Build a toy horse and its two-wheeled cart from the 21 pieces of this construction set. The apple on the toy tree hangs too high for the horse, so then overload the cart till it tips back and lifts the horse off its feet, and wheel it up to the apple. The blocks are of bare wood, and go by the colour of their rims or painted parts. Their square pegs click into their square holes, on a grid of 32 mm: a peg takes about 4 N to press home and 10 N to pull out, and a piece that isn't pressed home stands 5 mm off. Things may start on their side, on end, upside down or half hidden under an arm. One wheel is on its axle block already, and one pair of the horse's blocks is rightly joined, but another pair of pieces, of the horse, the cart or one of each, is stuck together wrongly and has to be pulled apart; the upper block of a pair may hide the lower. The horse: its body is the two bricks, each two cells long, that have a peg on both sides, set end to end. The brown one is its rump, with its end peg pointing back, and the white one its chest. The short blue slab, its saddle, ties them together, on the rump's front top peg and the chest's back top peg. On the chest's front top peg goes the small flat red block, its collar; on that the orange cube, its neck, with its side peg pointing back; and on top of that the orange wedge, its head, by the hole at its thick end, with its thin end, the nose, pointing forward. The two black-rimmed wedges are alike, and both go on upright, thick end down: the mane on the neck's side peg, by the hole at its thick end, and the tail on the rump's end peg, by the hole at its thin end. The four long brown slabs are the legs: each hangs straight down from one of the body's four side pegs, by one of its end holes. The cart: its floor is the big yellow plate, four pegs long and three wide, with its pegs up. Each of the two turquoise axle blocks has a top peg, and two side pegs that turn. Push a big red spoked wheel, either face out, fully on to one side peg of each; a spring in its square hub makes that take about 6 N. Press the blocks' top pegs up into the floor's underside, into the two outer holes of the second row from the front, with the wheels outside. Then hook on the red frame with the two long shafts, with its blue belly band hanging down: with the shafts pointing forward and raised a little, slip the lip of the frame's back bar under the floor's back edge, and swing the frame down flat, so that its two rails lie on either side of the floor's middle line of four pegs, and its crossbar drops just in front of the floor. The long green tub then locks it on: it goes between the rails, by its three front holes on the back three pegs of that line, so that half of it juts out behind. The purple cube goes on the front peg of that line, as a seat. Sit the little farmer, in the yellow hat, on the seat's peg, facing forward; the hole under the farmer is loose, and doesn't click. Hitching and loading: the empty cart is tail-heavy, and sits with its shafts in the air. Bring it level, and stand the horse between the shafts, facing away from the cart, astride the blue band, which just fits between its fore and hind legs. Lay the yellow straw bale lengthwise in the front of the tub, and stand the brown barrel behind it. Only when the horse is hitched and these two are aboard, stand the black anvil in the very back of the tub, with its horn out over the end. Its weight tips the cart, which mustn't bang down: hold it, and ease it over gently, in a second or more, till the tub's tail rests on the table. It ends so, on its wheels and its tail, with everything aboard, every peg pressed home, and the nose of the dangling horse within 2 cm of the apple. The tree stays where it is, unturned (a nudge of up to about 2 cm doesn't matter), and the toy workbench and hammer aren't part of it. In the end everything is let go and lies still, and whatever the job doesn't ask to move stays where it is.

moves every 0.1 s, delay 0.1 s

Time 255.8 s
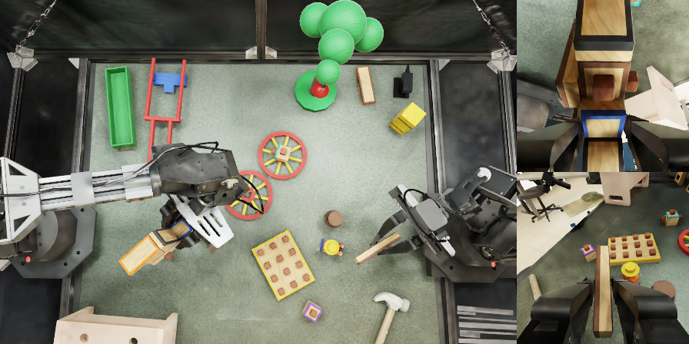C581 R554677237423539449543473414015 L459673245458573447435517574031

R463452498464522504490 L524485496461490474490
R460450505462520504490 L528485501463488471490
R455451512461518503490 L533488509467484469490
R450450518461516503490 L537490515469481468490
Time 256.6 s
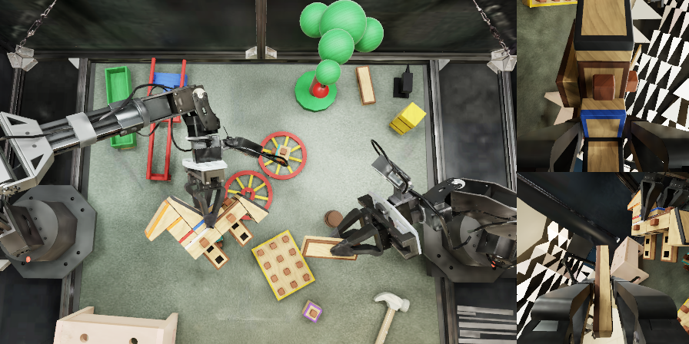C581 R522648245404494472517409462015 L479668255525528407466592518031

R432504536468514499490 L535514550491469475490
R435515535473513500490 L527519544494473482490
R451525531482511500490 L517512527495483490490
R466530527489508500490 L510504513496491495490
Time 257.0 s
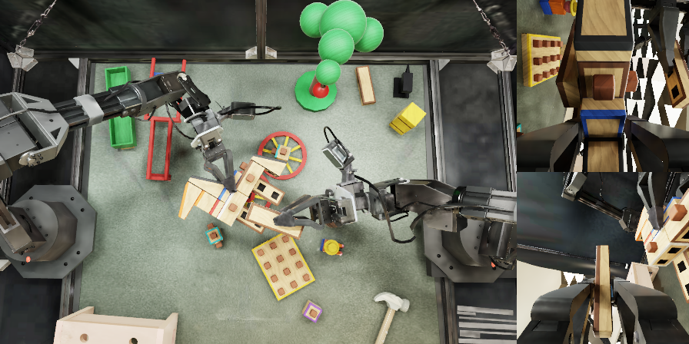C581 R501654257401491490510401493015 L488674269555513417484599505031

R481528518495505501490 L506499506497495497490
R488524511499502502490 L505497504498496497490
R493512506 L504497503498497497490
R495502505 L504497503499497497490
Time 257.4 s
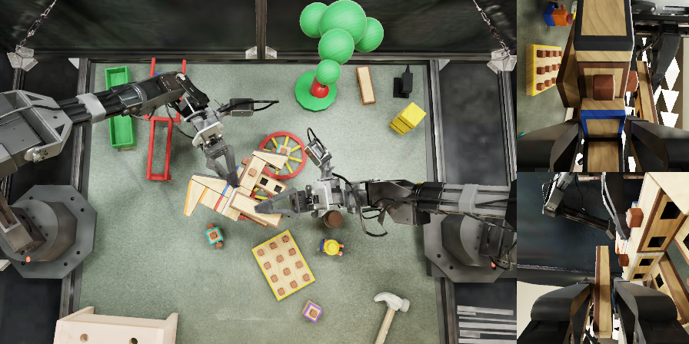C581 R497664260401492493509400498015 L489674270557512418485599504031

R497494505501501503490 L503497503499498498490
R497493506501501503490 L502498503
R497494505501501503490 L501499502
R498496504
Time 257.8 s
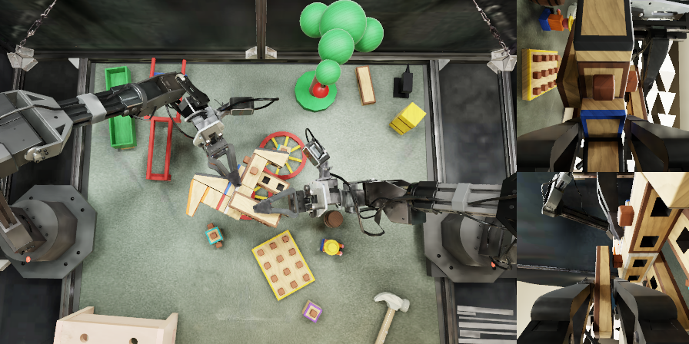C581 R497664260401490494510401498015 L490674270558510419487599503031

R499497503
R499499502
hold
hold
